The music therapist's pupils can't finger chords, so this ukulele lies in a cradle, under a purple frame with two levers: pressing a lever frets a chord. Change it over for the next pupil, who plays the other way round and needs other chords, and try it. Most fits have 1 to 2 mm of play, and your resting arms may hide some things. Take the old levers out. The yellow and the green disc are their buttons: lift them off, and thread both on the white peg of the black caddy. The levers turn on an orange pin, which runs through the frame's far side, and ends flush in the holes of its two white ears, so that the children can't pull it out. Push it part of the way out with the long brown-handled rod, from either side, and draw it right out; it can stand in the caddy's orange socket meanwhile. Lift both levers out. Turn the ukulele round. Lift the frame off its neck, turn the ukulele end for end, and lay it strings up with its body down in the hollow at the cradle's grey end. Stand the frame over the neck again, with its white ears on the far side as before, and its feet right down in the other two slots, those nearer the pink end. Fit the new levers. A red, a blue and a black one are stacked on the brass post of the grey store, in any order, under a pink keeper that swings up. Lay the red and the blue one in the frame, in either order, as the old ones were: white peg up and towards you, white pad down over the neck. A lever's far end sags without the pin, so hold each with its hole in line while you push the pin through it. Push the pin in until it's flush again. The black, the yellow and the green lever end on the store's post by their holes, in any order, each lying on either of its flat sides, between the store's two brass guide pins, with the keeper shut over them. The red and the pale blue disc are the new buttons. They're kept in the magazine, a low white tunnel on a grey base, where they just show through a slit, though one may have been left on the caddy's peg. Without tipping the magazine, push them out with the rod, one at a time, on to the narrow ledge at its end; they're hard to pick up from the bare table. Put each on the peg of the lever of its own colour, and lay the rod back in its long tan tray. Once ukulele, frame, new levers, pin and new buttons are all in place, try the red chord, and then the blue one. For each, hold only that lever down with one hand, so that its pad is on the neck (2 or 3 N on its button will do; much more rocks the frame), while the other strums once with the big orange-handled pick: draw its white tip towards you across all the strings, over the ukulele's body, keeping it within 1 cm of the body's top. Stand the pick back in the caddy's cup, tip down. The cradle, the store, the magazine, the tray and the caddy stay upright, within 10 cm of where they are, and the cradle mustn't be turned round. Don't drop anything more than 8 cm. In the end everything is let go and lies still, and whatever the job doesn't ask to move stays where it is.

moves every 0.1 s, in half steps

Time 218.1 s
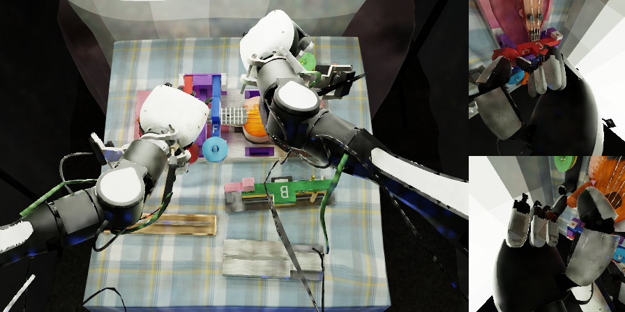C570 R519687352501600503524502403018 L475697325525597495528498596008

R497500460
R501500458
R506500459502500499490
R505500458
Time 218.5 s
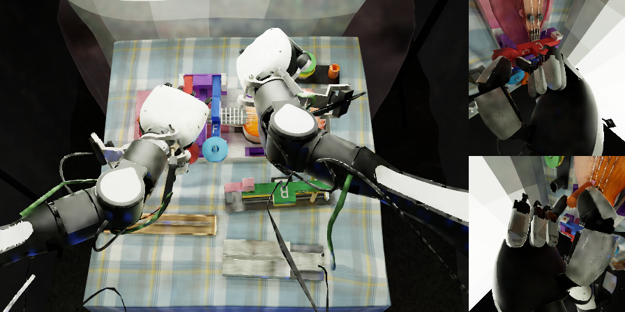C570 R518687344501600503524503403018 L475697325525597495528498596008

R502500457
R502498457
R504498459
R504500459
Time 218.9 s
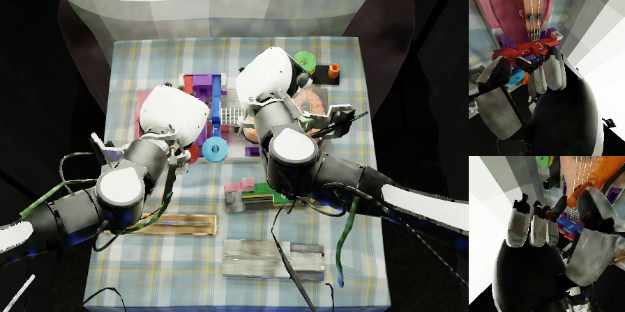C570 R518687337501600503525503403018 L475697325525597495528498596008

R503500473
R503500489
hold
R504498500
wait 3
